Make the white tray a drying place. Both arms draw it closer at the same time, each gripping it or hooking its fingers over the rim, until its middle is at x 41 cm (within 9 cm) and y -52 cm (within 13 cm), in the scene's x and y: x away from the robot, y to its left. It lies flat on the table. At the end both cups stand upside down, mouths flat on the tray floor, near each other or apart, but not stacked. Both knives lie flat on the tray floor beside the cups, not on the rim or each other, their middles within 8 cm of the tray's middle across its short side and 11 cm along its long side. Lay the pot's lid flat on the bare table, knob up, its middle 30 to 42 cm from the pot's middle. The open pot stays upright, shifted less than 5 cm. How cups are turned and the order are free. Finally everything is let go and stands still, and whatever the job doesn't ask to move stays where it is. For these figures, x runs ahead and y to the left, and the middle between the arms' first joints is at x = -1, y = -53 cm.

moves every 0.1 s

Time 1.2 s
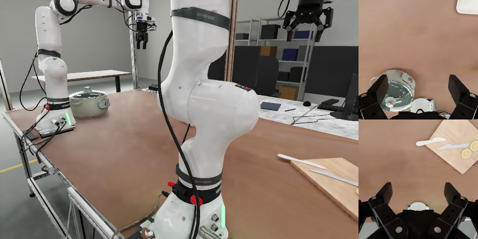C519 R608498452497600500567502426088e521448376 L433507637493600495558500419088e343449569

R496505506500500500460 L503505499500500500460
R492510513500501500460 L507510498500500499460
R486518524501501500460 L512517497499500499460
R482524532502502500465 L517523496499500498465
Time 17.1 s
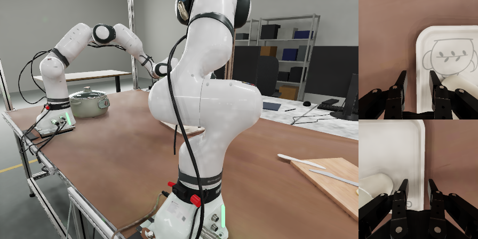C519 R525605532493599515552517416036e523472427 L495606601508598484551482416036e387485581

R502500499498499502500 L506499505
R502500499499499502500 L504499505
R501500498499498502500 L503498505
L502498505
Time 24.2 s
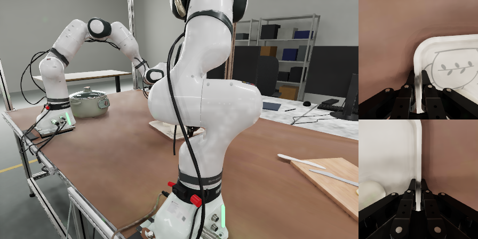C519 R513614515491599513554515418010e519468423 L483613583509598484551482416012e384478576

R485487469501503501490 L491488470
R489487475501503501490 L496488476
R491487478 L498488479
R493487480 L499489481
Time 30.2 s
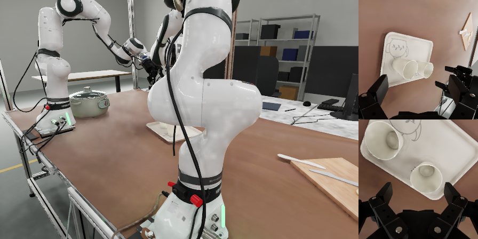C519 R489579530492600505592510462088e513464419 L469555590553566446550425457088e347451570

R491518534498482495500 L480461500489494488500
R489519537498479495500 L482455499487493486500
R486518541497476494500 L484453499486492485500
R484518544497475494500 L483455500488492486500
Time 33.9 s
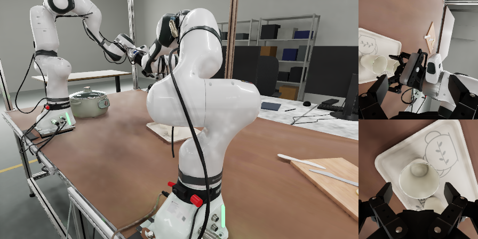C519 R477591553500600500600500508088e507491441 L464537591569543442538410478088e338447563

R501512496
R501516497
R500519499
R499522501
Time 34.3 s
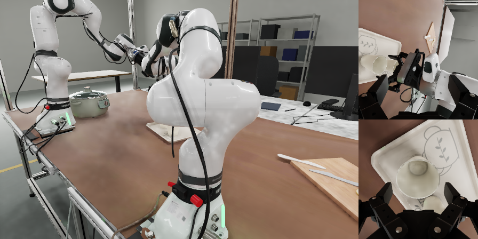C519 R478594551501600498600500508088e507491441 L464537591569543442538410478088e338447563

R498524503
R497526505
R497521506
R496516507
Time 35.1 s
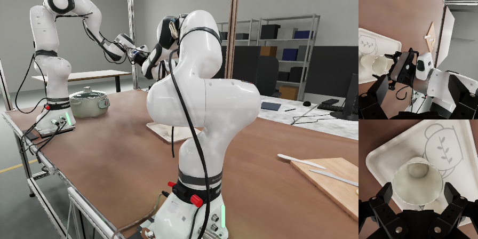C519 R478599551500600498600500508088e507492442 L464537591569543442538410478088e338447563

R497507506501500501460
R498506505501500501460
R499504504500500500460
R499502504500500500460
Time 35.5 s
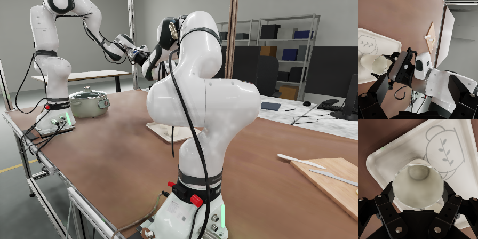C519 R477600551500600499600500508078e507493442 L464537591569543442538410478088e338447563

R499502503500500500460
R499502503500501500460
R499502502
R499502501
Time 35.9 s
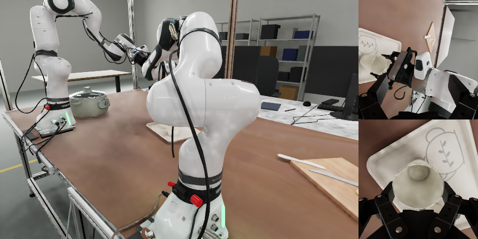C519 R477600552500600499600500508078e507494443 L464537591569543442538410478088e338447563

R499502500
R500502500
R500488500
R500473500
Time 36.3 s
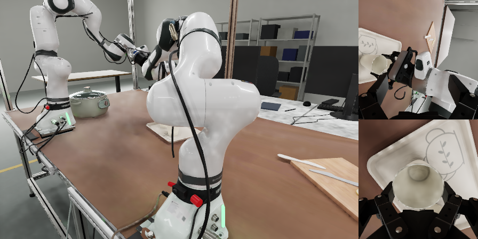C519 R477600553500600499600500508078e507494443 L464537591569543442538410478088e338447563

R502459500501501503490
R504447499501501506490
R504449495500500507490
R508446493501500514490
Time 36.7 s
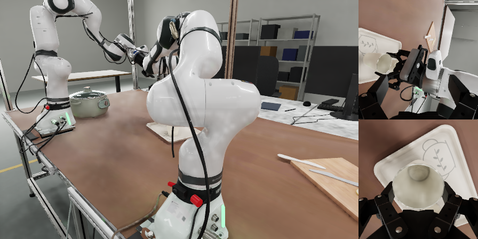C519 R478590557498600503600502507078e509492442 L464537591569543442538410478088e338447563

R511446493503500521490
R515444493505501526490 L500496500498499499500
R518444493507501528490 L501491500497498497500
R517444490508501528490 L503484499494497495500
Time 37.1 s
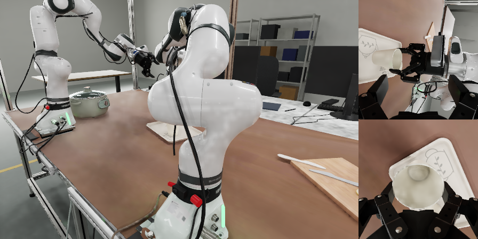C519 R483577561475596510597525505078e518486439 L464537591569543442538410479088e338447563

R514444489508501527490 L505477498492496493500
R511444488509501526490 L507472496490496492500
R510444488510501526490 L508469495489495491500
R509444488511502525490 L509467493489495491500
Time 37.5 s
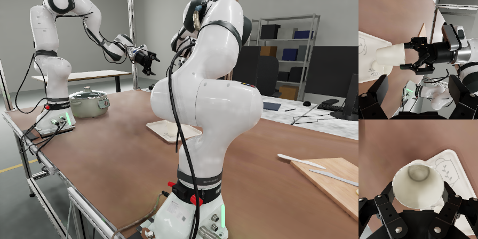C519 R489563564450584520587549507078e530482433 L466532591573535441534407487088e338447563

R510444488511502525490 L511466491489495490500
R510444487512502524490 L512466489490494490500
R510444487513502523490 L513466488490494490500
R504459485509502516490 L508474490493496493500
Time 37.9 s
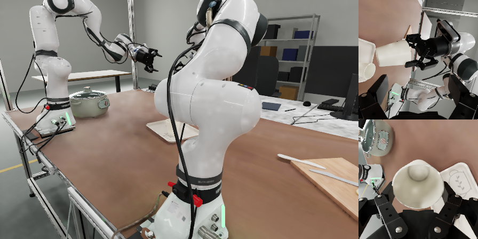C519 R495549567432566532572568512078e539480428 L471525589578524442528404497088e338447563

R503460484509502515490 L509474488493496493500
R502457486510502517490 L511471488492495492500
R498465485508501513490 L509475489493496493500
R503462485510501514490 L510475487493496493500
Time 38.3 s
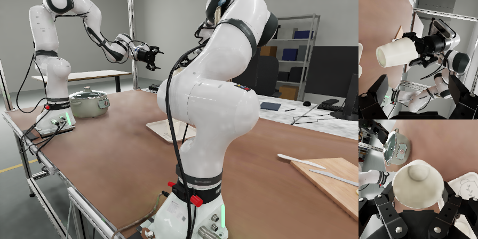C519 R498539567424552539561578517078e545478424 L474520586580517443523403504088e338447562

R504458486511502517490 L513473485492496492500
R499465486509501514490 L510477488493496493500
R502462487511501515490 L511477486494496493500
R501460489512501517490 L513477487494496493500
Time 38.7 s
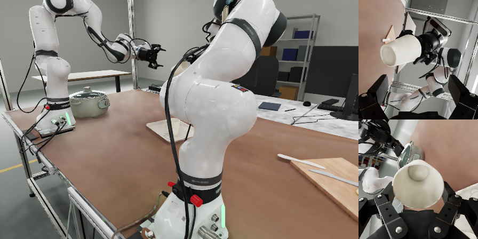C519 R502529567419536546550583523078e550478421 L478516583582510444519402510088e338447561

R497466489510500514490 L510479490495496494500
R498467488510500514490 L509481491496496495500
R497468487510499514490 L508483493497496495500
R496468487510499513490 L508484494497496495500
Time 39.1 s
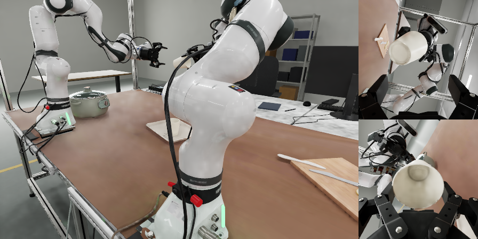C519 R506521568416521550540586530078e554479419 L481512580583505445516402515088e339447561

R495471486509499512490 L507485495498496496500
R494474486508499510490 L506486497498496496500
R492477486507499509490 L505488499499496496500
R490479486506499508490 L504488499499496496500
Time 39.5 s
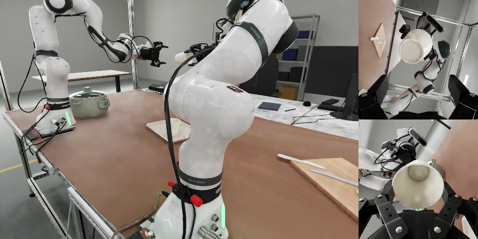C519 R508515569415511552533587536078e557481417 L482511578584503445514402517088e339447560

R489481486505498507490 L504489500499496497500
R489482485505498507490 L504489499499497497500
R490481486505498506490 L504490499499497497500
R491481486505499506490 L504490500499497497500
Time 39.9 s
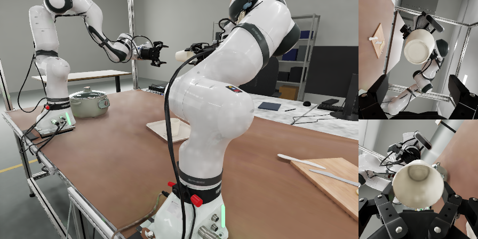C519 R509513568415505552529587539078e559482417 L483511578584502445514403518088e339447560

R490483486504499505490 L504490500500497497500
R489486486503499504490 L503490501500497497500
R487489486503498503490 L503490501500497497500
R486490486502498503490 L503490501500497497500
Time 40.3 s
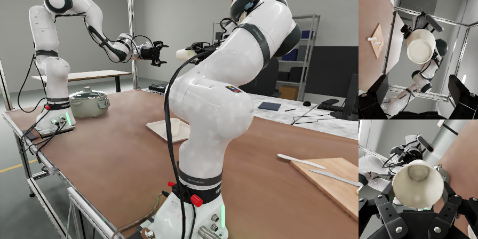C519 R509511568415503553528587540078e559483417 L483510578584501446512402518088e339447560

R486490486502498503490 L502492501500497498500
R487490486502498503490 L501495501
R489493487 L499497501
R492498489 L498499501
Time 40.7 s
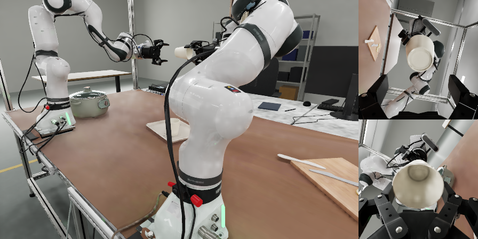C519 R507508567414499552525587543078e560482416 L484508578585500448511402518088e338447559

R495502492 L498501501
R497503495 L498502501
R498502498 L498502501
L499501501
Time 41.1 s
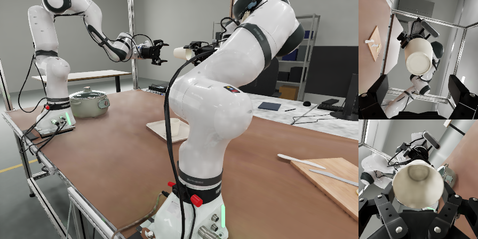C519 R506509565414498551524587543078e561482415 L484508578585500448511402518088e338447559

hold
hold
R501501501
R502502501
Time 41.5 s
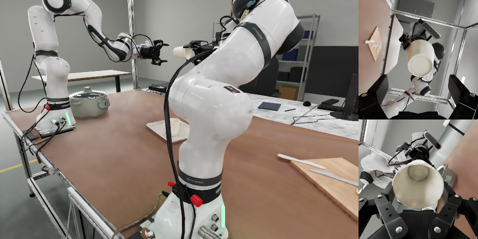C519 R506508565414499551525587543078e560481414 L484508578585500448511402518088e338447559

R502503501
R501502501
hold
hold
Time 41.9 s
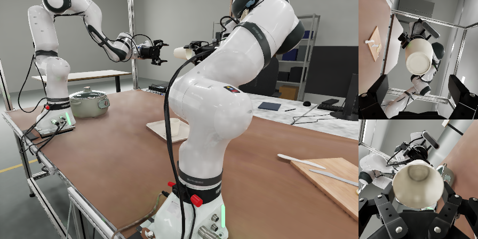C519 R506509565414500551525587542078e560481414 L484508578585500448511402518088e338447559

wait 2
L509500495
L519500490499500499500
L530500485
L539502484499500499500
L543503484
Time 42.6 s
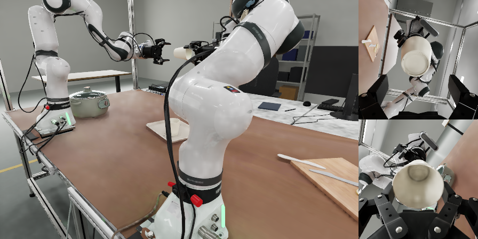C519 R506509565414500551525587542078e560481414 L488506573586498448509402519088e339447558

L545506485
L544508488
L543509489
L534509494
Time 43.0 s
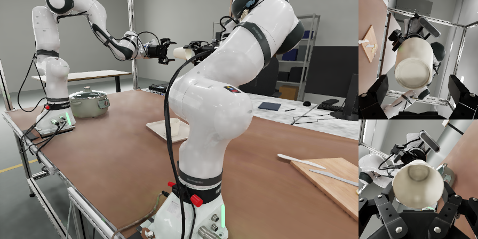C519 R506509565414500551525587542078e560481414 L496506568585498448509402519088e343448561

L526508498
L520508502
L516508503
L515508503
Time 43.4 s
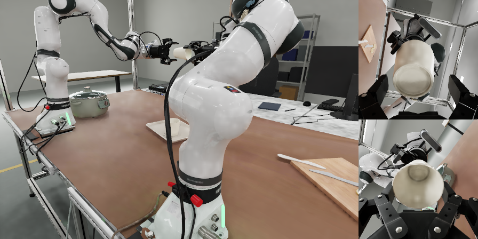C519 R506509565414500551525587542078e560481414 L498506567585498448509402519088e345449563

L514508502
L513507502500500500460
L510506502500500500460
L506504502500500500460
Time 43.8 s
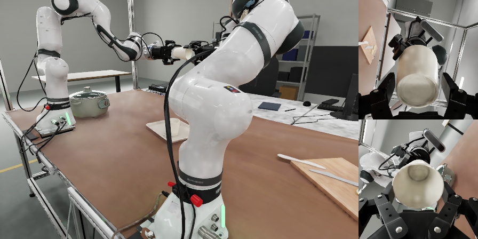C519 R506509565414500551525587542078e560481414 L502508568585498448509402519066e348450565

L502502502500500500460
L499500501500500500460
R497499500 L497499500500500500460
R497499500 L497499500500500500460
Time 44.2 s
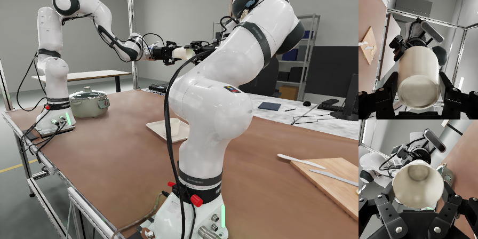C519 R507509565414500552525587542078e560481414 L502508568585498448509402519061e349450566

R497499500 L497499500
R497499500 L497499500
R497499500 L497499500
R497499500 L497499500
R497499500500500500514 L497499500
R497499500500500500510 L497499500
R497500499500500500510 L497499499
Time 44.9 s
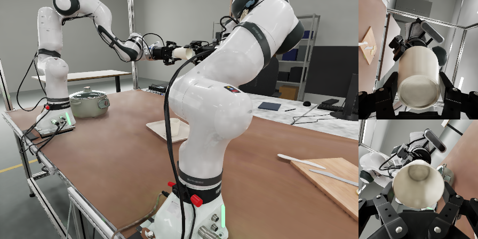C519 R506509565414500552525587542084e560481415 L502508568586497448509402520061e349450566

R498500499500500500508 L497499499
R504501500 L497499498
R508502500 L498499497
R508502500 L498499497
R508502500 L498499497
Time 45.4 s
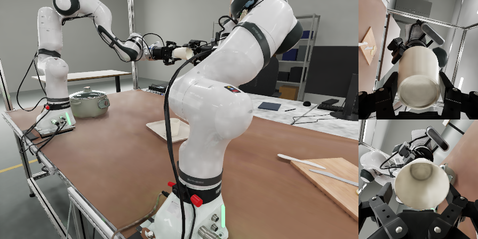C519 R505508565414500551525587542088e559481415 L502508568586497448509402520061e349450566

R507502500 L498499498
R505502500 L498499498
R502502500 L498498498
R512502492 L488502503501500501490
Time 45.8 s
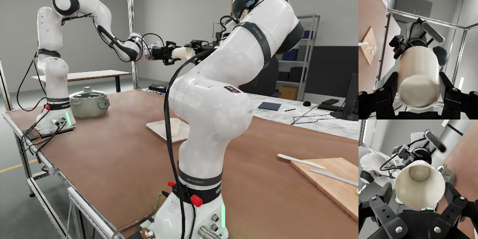C519 R507508565415500552525587542088e560480414 L502508568586498448509402519061e348450565

R524502484 L478506508502500503490
R533507475498499498500 L474517507507502508490
R536513467495498495500 L473525505510503512490
R528515469495498494500 L478524503510503513490
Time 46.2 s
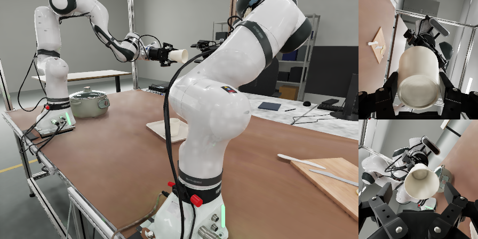C519 R517509561415500553526588541088e562479410 L496513569585506447515402513061e345449563

R519526467489497489500 L481528500512503515490
R511535467485495484500 L482533498513503517490
R503532472486495485500 L486527498511503514490
R502535471485495483500 L486530496512503515490
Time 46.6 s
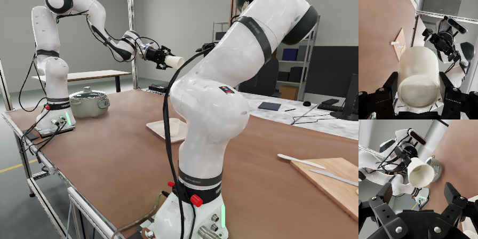C519 R523516555415514552533589531088e560475406 L491521568581524446529404500061e343448560

R503539468484495481500 L486533494513503517490
R502534472487495484500 L489528495511502515490
R503537471486495482500 L488529494512503515490
R503541469485494480500 L487532493513503517490
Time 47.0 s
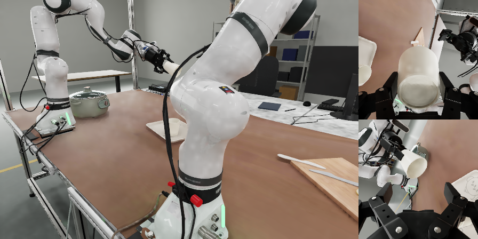C519 R525525548418532547545587521088e556470404 L487530566574542448542410488061e342447558

R500535474487495483500 L489526495511502514490
R498536473487494482500 L489528494512502515490
R497540470486494480500 L488532493514503516490
R497533474489494483500 L490526495511502513490
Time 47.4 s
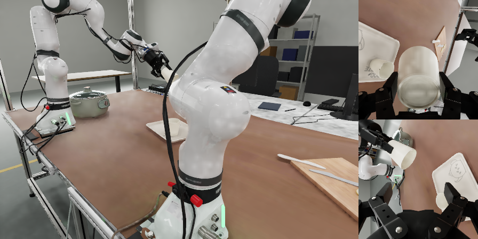C519 R526534542422549539558581513088e552467404 L483539564565559452554420476061e342447557

R496535472488494481500 L491528494512502514490
R497539469487494479500 L489532494514503516490
R498533474489495482500 L493526496511502513490
R495535472489495480500 L494528494512502513490
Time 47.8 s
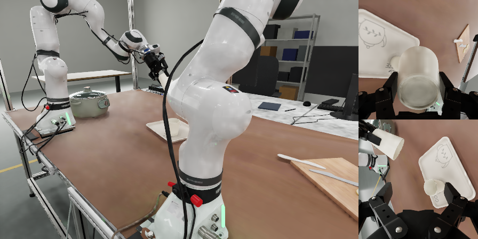C519 R526543536430564531569572507088e547464404 L478547562554573458564432465061e342447555

R495538471489494477500 L494534493513503515490
R496532476491495481500 L497528495510502512490
R493534475491495479500 L500532492511502513490
R494538472490495477500 L500537492512503515490
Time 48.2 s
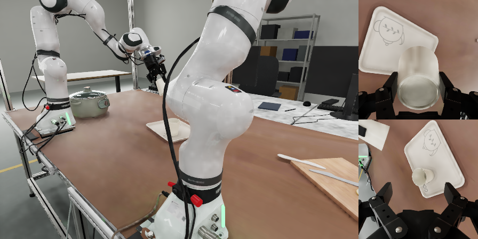C519 R524551530441577522580560504088e541461403 L473554559542585468572447455061e343448555

R496532477492496481500 L503532494509502512490
R492533475492496479500 L505535491510503513490
R492535472492495476500 L505538490512504514490
R494529477494496480500 L508530492509503511490
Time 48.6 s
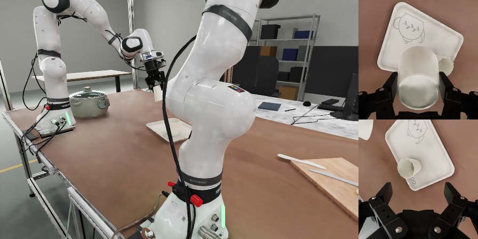C519 R522560524455588514589545501088e536459403 L469564557528594479577465446061e346449556

R490531475493496479500 L510532488508503512490
R490533472493495476500 L508536489510503515490
R493527477494496480500 L509530493508502513490
R488529476495496479500 L510533490509503514490
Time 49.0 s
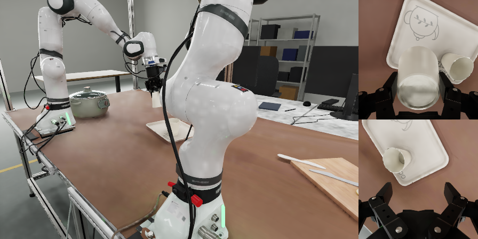C519 R519569518471596507596529500088e530457403 L467571553515598489579481442061e352451559

R487530474495495477500 L508537490511504515490
R491525479496496480500 L509531494509503513490
R490522480496496482500 L512538494506502509490
R492520482497496483500 L514544498504501506490
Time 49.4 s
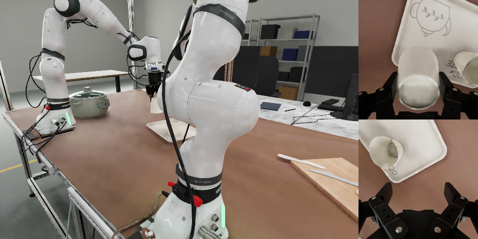C519 R515576513488599501599512500088e526457404 L466579550504600497578495438061e360454560

R495518484497496484500 L512546502503500505490
R496513489498496488500 L513546502502500504490
R498508493499496492500 L516542501
R501504496500496495500 L517537501
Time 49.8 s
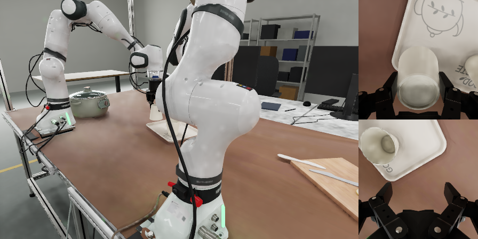C519 R513579510496600499600504500088e524457405 L465590550499600499578500438061e366458562

R503503497500496496500 L517532501
R502502497500496496500 L516527501
R501502497500496496500 L515523501
R499502497500496496500 L515521501
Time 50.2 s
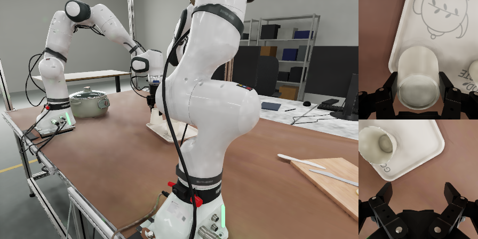C519 R514579510498600499600502502088e524457405 L465595550499600499579500438061e369460563

R499501498500498497500 L515520501
L515521501
L514521501
L514520501
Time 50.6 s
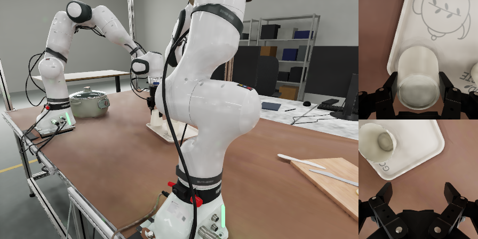C519 R514579509500600499600500504088e523456404 L465598550499600499579500438061e371461563

L514517501
L514515501
L514513501
L514512501
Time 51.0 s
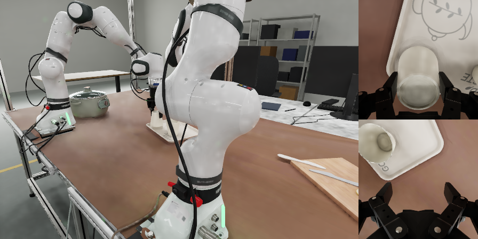C519 R514579509500600499600500503088e523456404 L465599550499600499579500438061e372462564

L514512501
L514512500
L512512500
L509510499
